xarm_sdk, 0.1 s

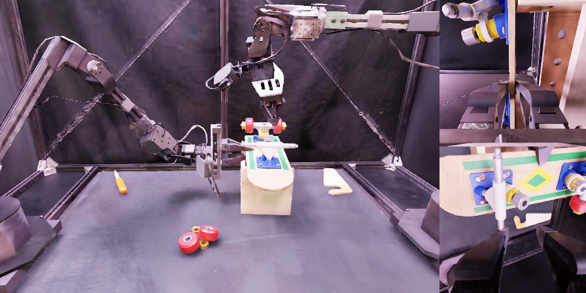R 171 -103 248, 31 -18 -93, 94 -5 32, 31. L 256 -69 132, -9 -100 1, 1 -1 -100, 7. Camera -467 43 409, 94 -4 -34, -4 -100 0
right.set_servo_cartesian([171.3, -102.7, 248.4, 160.8, 9.2, 83.9])
right.set_gripper_position(454)
left.set_servo_cartesian([256.5, -68.6, 131.8, -89.6, 0.4, 174.7])
left.set_gripper_position(101)

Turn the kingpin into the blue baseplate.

right.set_servo_cartesian([180.9, -100.9, 249.8, 173.9, 12.6, 111.4])
right.set_gripper_position(447)
left.set_servo_cartesian([256.1, -68.6, 128.9, -90.0, 0.4, 174.7])
left.set_gripper_position(0)
